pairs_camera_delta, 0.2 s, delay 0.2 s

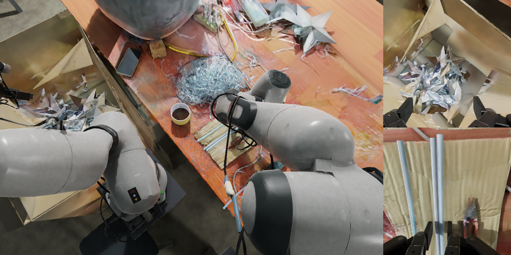R 171 3 990, -17 38 91, 57 79 -23, 26. L -635 -124 945, 9 -2 100, 97 23 -9, 89. Camera 966, 0 -34 -94

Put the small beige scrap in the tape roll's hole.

R: position x=-2 y=+0 z=-3 rotation rx=+0.0 ry=+0.0 rz=+0.1 grip=+1 | L: rotation rx=+0.0 ry=+0.1 rz=+0.0 grip=-1
